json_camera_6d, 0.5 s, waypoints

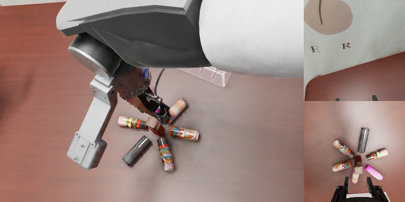R 0 22 646, 22 35 91, -79 -48 38, 38. L -369 -123 725, 38 -56 74, 92 27 -28, 70. Camera 707, -22 -34 -92
{"right": {"position": [0.000, 0.022, 0.646], "rotation": [-0.569, 0.804, -0.171, -0.791, -0.479, 0.381], "gripper": 0.038}, "left": {"position": [-0.369, -0.123, 0.725], "rotation": [0.045, -0.785, -0.618, 0.923, 0.270, -0.276], "gripper": 0.070}}

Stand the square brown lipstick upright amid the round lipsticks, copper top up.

{"right": {"position": [0.053, -0.040, 0.617], "rotation": [-0.788, 0.614, -0.040, -0.576, -0.713, 0.400], "gripper": 0.038}, "left": {"position": [-0.369, -0.123, 0.725], "rotation": [0.045, -0.785, -0.618, 0.923, 0.270, -0.276], "gripper": 0.070}}
